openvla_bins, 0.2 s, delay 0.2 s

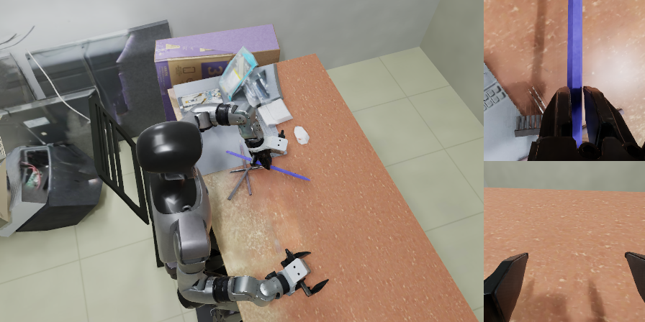R 201 289 1186, 84 -25 49, 48 75 -44, 81. L 86 14 1401, 37 66 65, -30 75 -59, 11. Camera 1262, 0 -54 -84

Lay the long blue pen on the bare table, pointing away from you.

128 128 128 128 128 128 255 141 135 125 124 125 120 0
